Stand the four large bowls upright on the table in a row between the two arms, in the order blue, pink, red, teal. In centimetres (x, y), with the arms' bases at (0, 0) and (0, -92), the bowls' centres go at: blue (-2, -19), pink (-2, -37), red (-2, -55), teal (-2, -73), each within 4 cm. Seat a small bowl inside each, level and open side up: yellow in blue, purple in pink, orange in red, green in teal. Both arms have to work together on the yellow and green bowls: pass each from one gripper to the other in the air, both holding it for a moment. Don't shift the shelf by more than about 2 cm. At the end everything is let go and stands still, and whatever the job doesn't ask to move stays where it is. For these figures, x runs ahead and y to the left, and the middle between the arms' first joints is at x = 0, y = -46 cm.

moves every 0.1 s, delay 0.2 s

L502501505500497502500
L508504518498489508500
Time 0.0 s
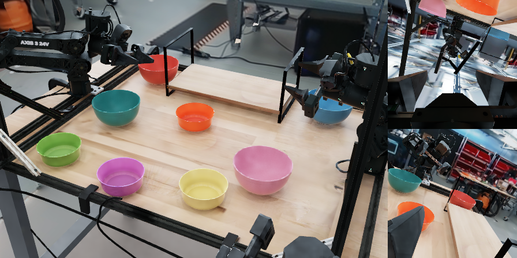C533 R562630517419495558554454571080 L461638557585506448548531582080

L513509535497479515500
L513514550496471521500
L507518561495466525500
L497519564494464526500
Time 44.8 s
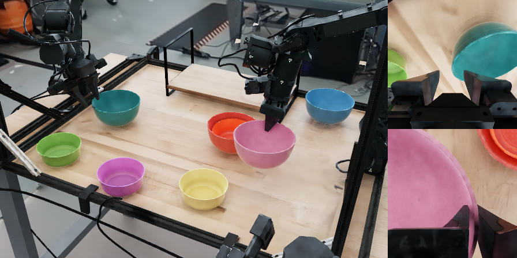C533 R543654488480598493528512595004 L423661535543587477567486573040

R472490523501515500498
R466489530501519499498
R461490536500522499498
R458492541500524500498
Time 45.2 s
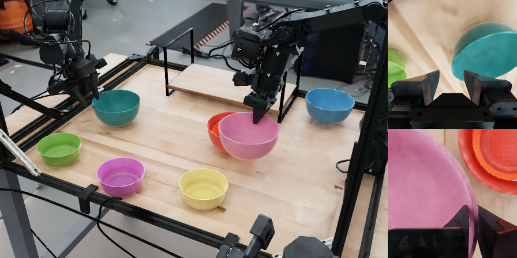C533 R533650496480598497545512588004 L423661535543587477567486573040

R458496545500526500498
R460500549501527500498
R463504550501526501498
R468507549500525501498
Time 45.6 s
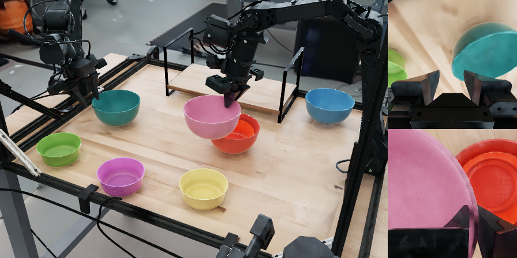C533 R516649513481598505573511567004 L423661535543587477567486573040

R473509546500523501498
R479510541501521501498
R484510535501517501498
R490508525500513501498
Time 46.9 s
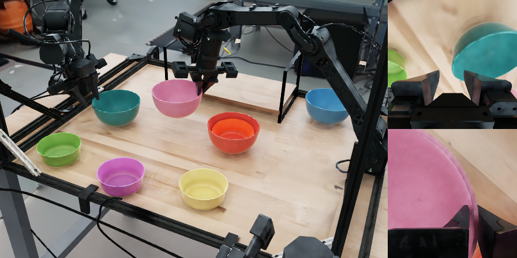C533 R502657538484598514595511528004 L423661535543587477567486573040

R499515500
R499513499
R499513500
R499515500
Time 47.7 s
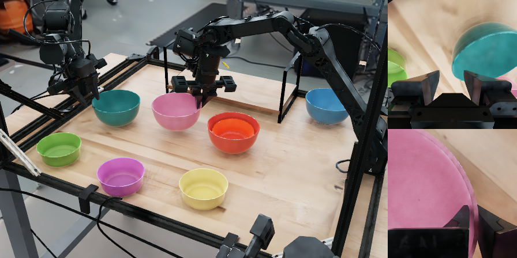C533 R501668537484598514595511528004 L423661535543587477567486573040

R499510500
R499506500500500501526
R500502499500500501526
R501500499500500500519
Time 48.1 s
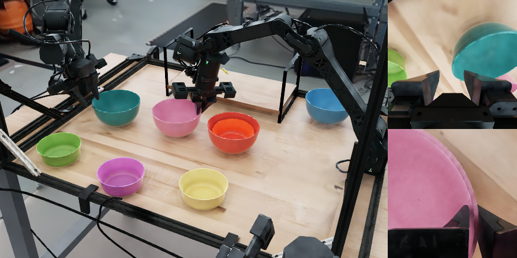C533 R501672537484598514595512528009 L423661535543587477567486573040

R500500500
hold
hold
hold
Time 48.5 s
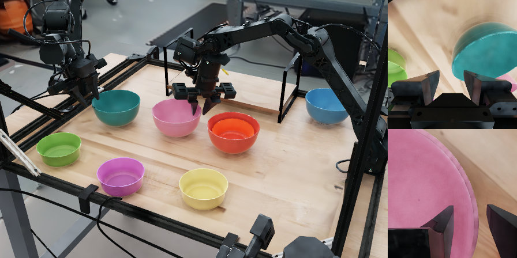C533 R501672537483598515595512528028 L423661535543587477567486573040

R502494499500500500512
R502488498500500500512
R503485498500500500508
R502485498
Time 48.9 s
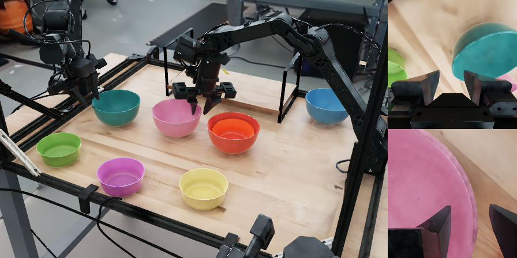C533 R502671537484598514595512529039 L423661535543587477567486573040

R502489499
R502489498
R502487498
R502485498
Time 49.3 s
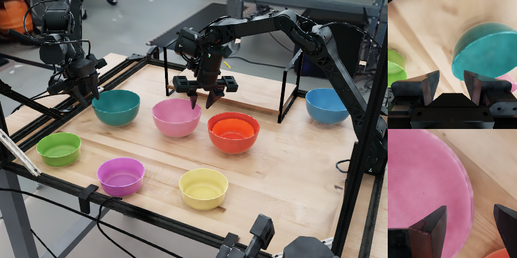C533 R502666536484598514595512529040 L423661535543587477567486573040

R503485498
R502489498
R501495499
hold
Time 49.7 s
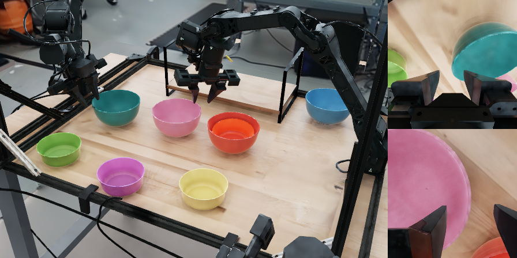C533 R503660536484598514595512529040 L423661535543587477567486573040

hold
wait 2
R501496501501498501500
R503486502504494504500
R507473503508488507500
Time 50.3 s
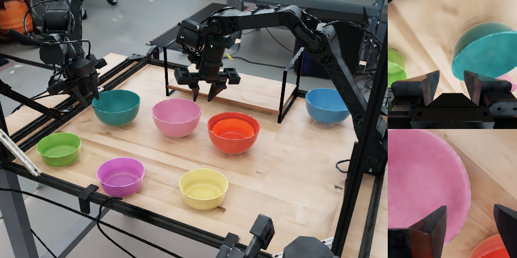C533 R504660536483597515595512529040 L423661535543587477567486573040

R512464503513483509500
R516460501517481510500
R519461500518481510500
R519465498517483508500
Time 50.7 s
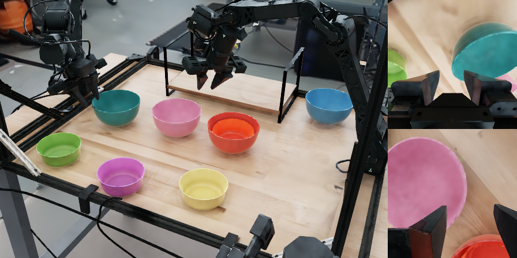C533 R508646537468591524585517551040 L423661535543587477567486573040

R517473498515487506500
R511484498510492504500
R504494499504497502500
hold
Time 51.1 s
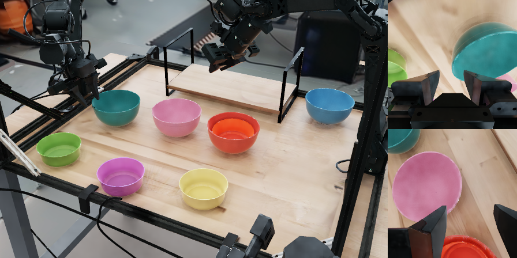C533 R514635537453582534571512569040 L423661535543587477567486573040

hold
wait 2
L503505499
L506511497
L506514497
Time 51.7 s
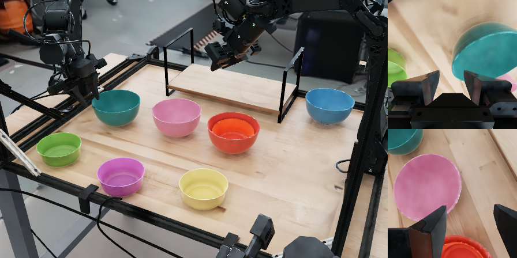C533 R514635537453581534571512569040 L423662535543587477566487574040

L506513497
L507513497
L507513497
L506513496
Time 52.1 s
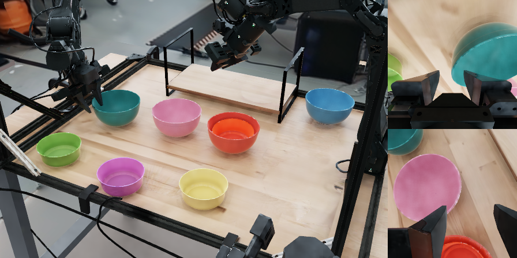C533 R514635537453581534571512569040 L426667534543587477566487574040

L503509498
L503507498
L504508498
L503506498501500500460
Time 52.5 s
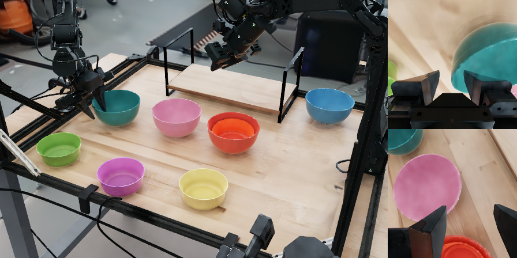C533 R514635537453581534571512569040 L428671533543587477566487574040

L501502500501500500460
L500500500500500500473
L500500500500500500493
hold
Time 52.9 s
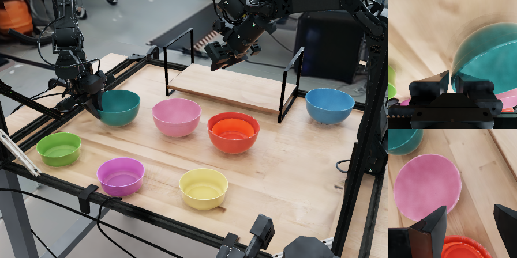C533 R514635537453581534571512569040 L428673533543587477567486573004

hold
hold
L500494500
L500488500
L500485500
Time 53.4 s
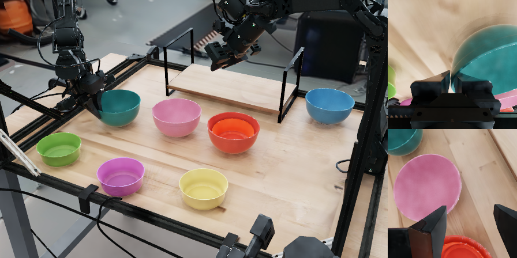C533 R514635537453581534571512569040 L428672533543587477567486573004

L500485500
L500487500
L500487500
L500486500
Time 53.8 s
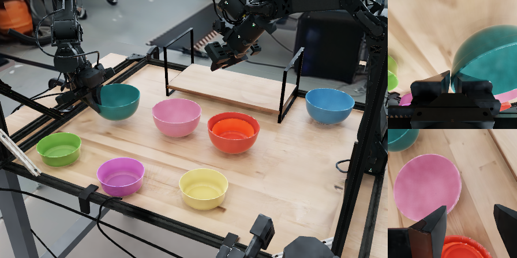C533 R514635537453581534571512569040 L428666533543587477567486573004

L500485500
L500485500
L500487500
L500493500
